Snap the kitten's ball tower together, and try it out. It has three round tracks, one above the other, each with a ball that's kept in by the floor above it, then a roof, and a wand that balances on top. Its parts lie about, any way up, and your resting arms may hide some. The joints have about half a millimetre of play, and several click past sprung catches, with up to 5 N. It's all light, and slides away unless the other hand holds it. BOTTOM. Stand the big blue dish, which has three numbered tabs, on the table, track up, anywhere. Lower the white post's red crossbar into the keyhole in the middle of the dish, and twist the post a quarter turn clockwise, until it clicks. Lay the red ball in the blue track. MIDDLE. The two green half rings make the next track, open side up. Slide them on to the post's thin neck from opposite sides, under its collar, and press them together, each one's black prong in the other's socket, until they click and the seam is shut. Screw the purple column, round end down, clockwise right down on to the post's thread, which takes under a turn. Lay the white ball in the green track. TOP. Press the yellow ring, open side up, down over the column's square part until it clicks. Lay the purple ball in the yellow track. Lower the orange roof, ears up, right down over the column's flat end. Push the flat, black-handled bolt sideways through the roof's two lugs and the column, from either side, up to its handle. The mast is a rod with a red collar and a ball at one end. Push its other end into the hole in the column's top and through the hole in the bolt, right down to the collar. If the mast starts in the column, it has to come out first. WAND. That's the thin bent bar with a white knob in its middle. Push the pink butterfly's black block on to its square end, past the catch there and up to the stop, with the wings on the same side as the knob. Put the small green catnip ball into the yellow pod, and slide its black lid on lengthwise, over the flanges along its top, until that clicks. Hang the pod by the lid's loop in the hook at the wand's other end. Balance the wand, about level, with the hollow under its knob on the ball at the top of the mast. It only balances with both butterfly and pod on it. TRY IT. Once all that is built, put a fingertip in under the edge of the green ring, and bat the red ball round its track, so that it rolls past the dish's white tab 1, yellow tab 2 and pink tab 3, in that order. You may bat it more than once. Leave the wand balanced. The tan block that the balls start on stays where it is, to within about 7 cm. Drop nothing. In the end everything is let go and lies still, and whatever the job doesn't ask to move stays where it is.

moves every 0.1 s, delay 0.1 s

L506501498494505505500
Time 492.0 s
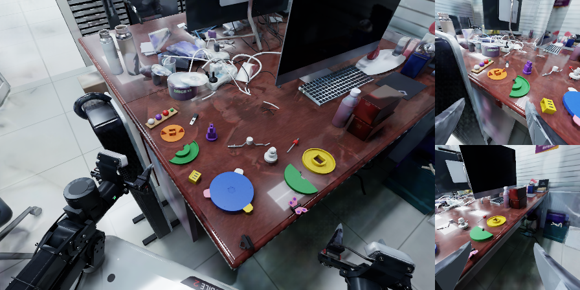C550 R579628298534505594593511466088 L440634354534515593594501465088

L512501496487511511500
L523500493483517515500
L530502490482519518500
L538505487480523521460
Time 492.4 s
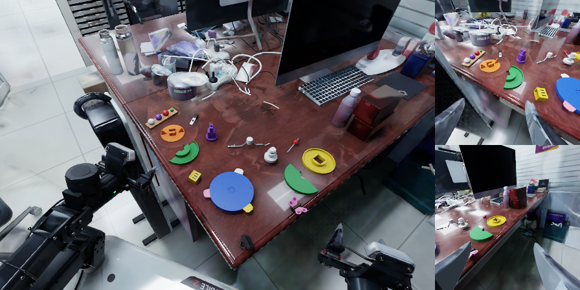C550 R579628298534505594593511466088 L447635352545539580586506449088

L540505486479524524460
L544506484479527526469
L546508482479528527488
L546511481480529527500
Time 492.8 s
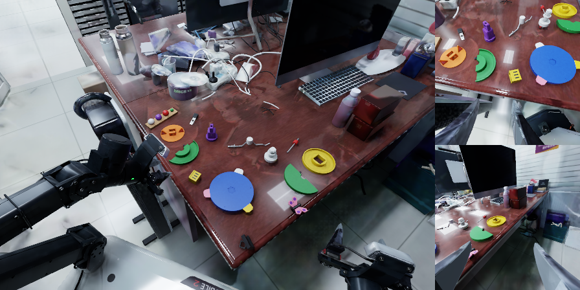C550 R579628298534505594593511466088 L465636347549573547560511421045

L545513481481529526500
L540515483483527524500
L537518483485526522500
L529524486488520516500
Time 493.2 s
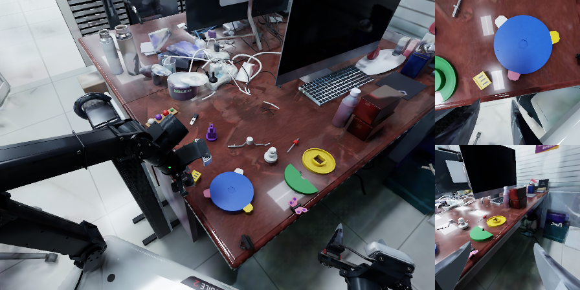C550 R579628298534505594593511466088 L482642343533593514527505404045

L523528489492514510500
L511517494496507505500
L505504497498503501500
L502497499
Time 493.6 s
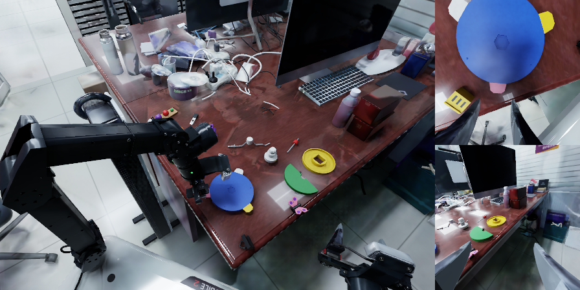C550 R579628298534505594593511466088 L488649340525597505516501401045

L500499498
L500499497
L500499497
L500500497
L500499497
L500499498
L500499497
L500499497
L500500498
L500500498
L500499497
L500499497
L500499498
L500499498
L500500497
L500499497
L500499498
L500499498
L500499497
L500499497
L500499498
L500499497
L503508498
L504514499
L505517499
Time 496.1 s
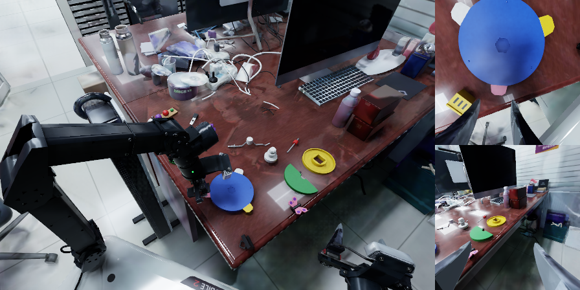C550 R579628298534505594593511466088 L489652341525597505516501401045

L505514499
L505511498500502499500
L503509498
L503507498
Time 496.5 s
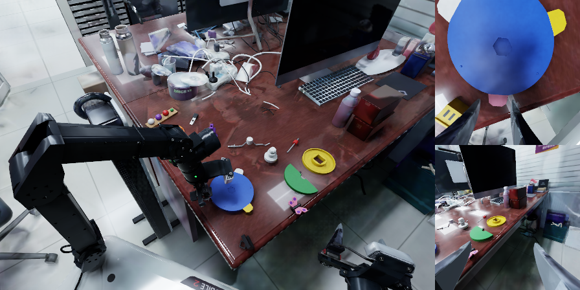C550 R579628298534505594593511466088 L490656341526596505515501401045

L503507499
L502508498
L502508498
L501505498
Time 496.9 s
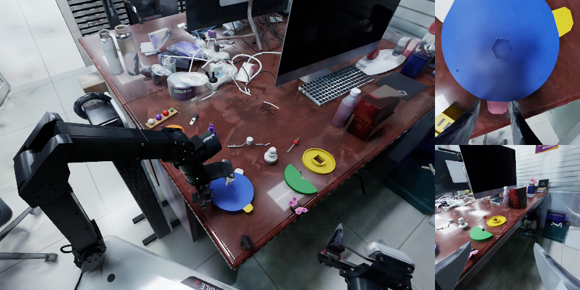C550 R579628298534505594593511466088 L491659341526596505515501401045

L501502498
L500500497
L499500497
L499501497
L499501497
L500500497
L500500497
L500500497
L500500498
L500500498
L500500498
L500500498
L500500498
L500500498
L500500498
L499500498
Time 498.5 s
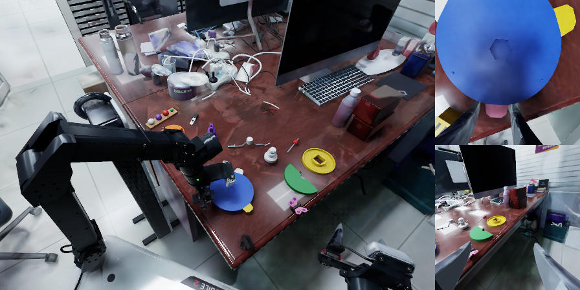C550 R579628298534505594593511466088 L491659341526596504514501401045

hold
hold
L500500499499500500460
L500500499499500500460
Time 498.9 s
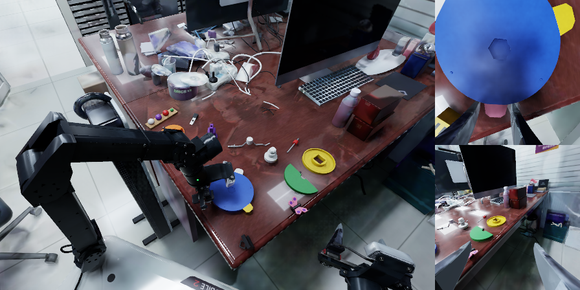C550 R579628298534505594593511466088 L491660341526596504514500401031

L500500500500500500469
L500499500500500500471
L500499500500500500471
L500500500500500500471
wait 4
R497499501499494499500 L501483498
R494498503498489498500 L501467496
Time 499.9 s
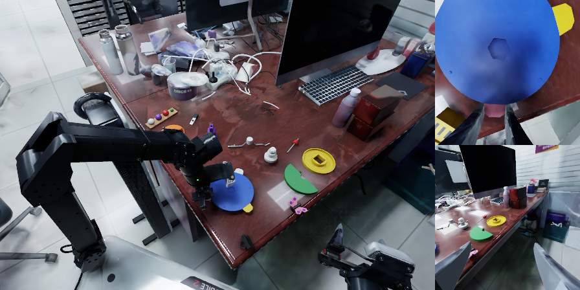C550 R579628298533505594594511466088 L491659340525597503513499401029

R480492509497478495500 L505456492498492492490
R470485513498470493500 L507455489496484485490
R456477519500462491500 L509458484490476478490
R447474522500457490500 L511461482486472472490
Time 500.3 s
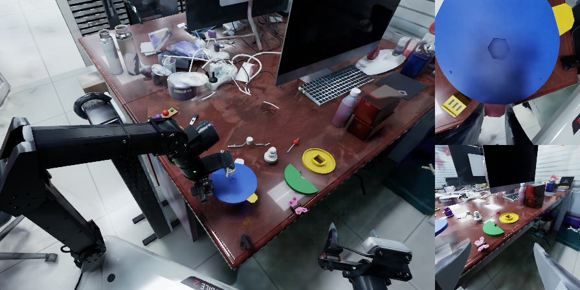C550 R571626303502510599600506497088 L492643336538592504528492404029

R440470525503454489500 L514462483481469467490
R436469526505453489500 L517460484478469464490
R436471526507455491500 L518459484472472462490
R438473525508458493500 L518458483468476460490
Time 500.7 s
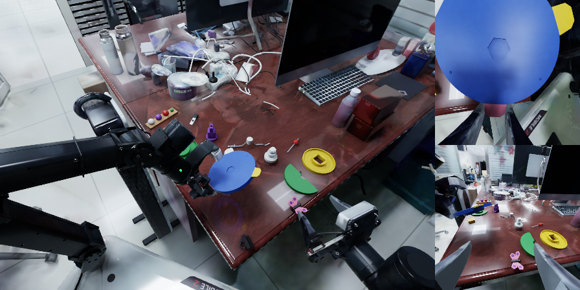C550 R548616314448511584585495553088 L495631328570571502550453427029

R444477522508464495500 L518457482465483461490
R448481520507469496500 L517456483464488462490
R455487519506479498500 L516457484464495465490
R459492518504486499500 L513458484464501468490
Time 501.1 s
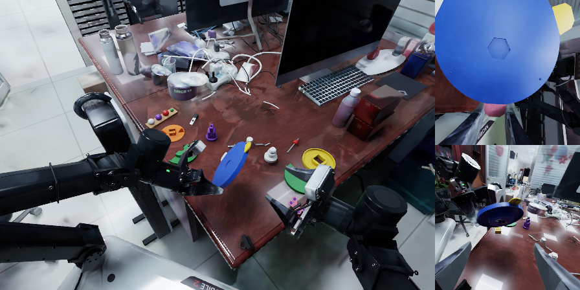C550 R528610323419509558557488582088 L500621321593535492531410469029

R477495511503493500500 L510461486468506473490
R492496505 L508465488472509477490
R499497501 L505472491478511482490
R499497500 L502477493482512486490
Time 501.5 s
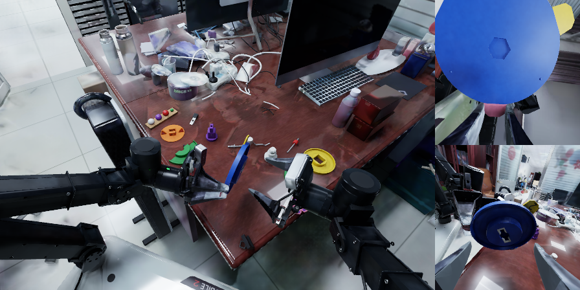C550 R522609326416508553552486584088 L503613316597505476507400507029

R499498500 L500482496491507490490
L499486498498503494490
L499490500501500496490
L499493501502499497490
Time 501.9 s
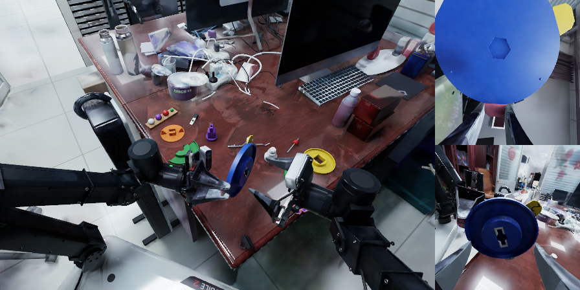C550 R522609326416508553552486584088 L503610315595497470502401517029

L500493502502499496490
L500493502503499496490
L500493502503499497490
L499494501502499497490
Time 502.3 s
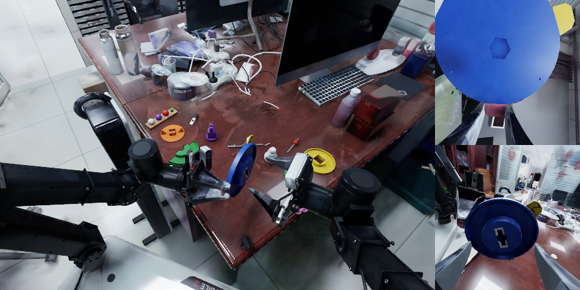C550 R522608326416508553552485584088 L504610315595496470501401517029

L499494501503499497490
L499493501503499497490
L499493501503499497490
L500494501503499497490
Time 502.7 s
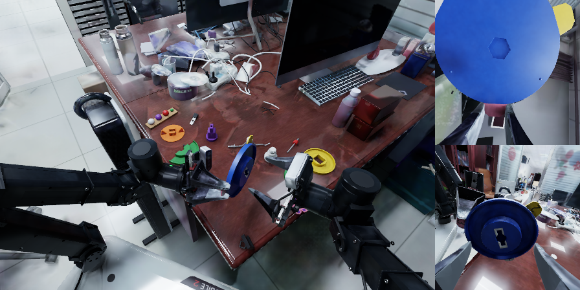C550 R522608326416508553552485584088 L503610315595496470502401517029

L500494502503499497490
L500494502503499497490
L500494502503499497490
L500494502503499497490
L500494502503499497490
L500494501503499497490
L500494501503499497490
L500495501502499498490
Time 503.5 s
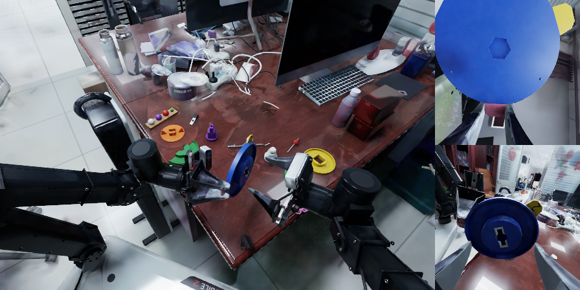C550 R522608326416508553552485584088 L503609315595496470501401516029

L500496502
L500496502
L500496501
L500496501
L500496501
R494503503499501500500 L500496501
R489505506 L500496502
R488506508498502501500 L500496502
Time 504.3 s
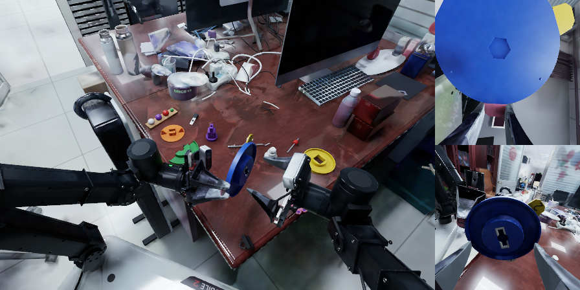C550 R520609327415508552551486585088 L503609315595496470500401516029

R493504507 L500497501
R495501506 L500497501
R495501506 L500497501
R494500506 L500496501
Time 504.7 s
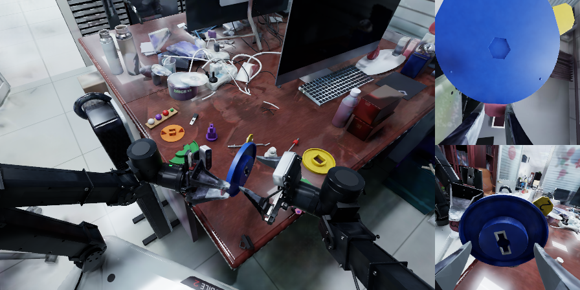C550 R517611329415508553552487585088 L503609315595496470500401516029

R495500506 L500497501
R495500506 L500497501
R495501506 L500497501
R497501504 L500497501
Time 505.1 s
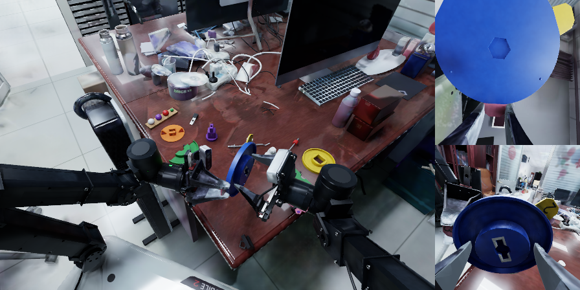C550 R514611330415508553552487585088 L503609315595495470500401516029

R499500503 L500497501
R501499502 L500497501
L500498501
L500498501
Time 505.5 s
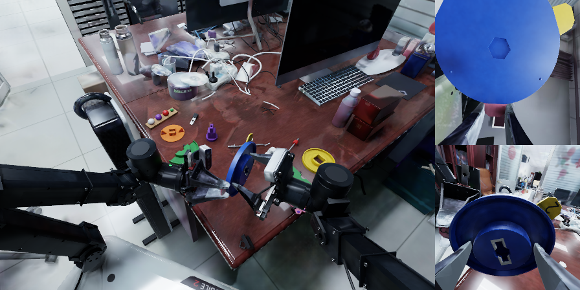C550 R514611331416508553552487585088 L503609315595495470500401515029

R501500501500501501460
R501500501500501501460
R501500501500501500460
R501501501499501500460
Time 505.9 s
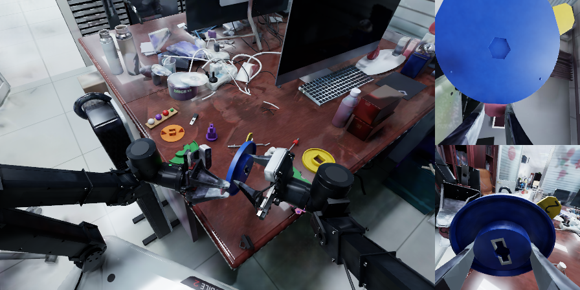C550 R514611331416508553552487584075 L503608315595495470499401515029

R501501501499501500460
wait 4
L500500500500500499516
L500500500500500499516
L500500500500500500514
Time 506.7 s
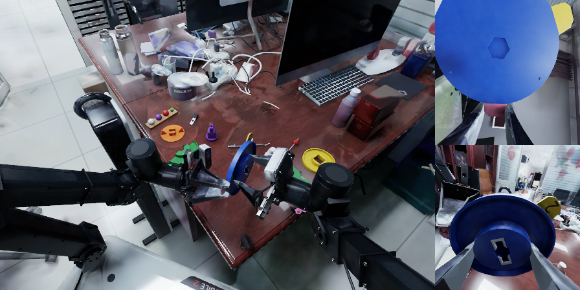C550 R514611331416508554553489584075 L503607315595493471497401513042

L500504500
L500505500498500502500
L500505499498501502500
L500505499498501502500
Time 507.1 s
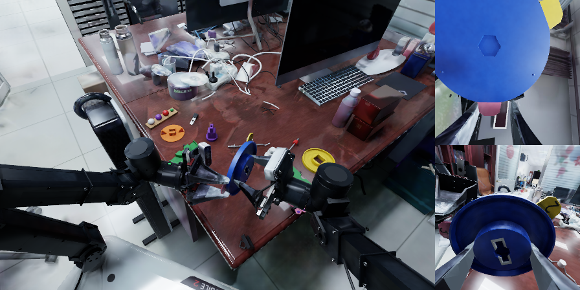C550 R514611331416509554553489584075 L503607315595493471497401513044

L494505501498500502500
L487506503498500503500
L477508506497501503500
L471509508497501503500
R505505496493502500490 L474505507499501505500
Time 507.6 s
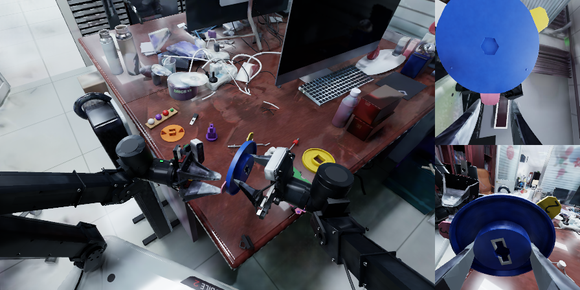C550 R514611331416508554553488584075 L496607319596493472496401511044

R510509493486504499490 L480499506501501507500
R509515495477507497490 L487498507502500509500
R504520499470510496490 L490501508502500510500
R500525501465513492490 L493503508502499510500
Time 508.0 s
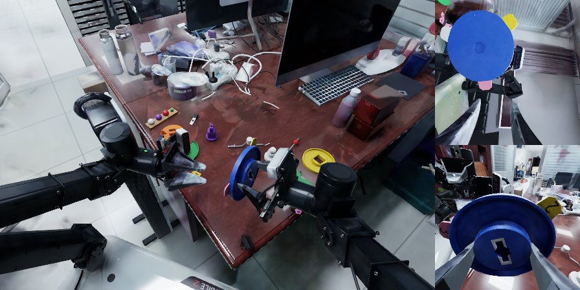C550 R517615330421524556559506581075 L490602322597500474501400503044

R498530501462514490490 L494504507503500510500
R497534502460515485490 L496506503501501507500
R497539501458516481490 L497509499497501504500
R497540500460515476490 L499509497495502503500
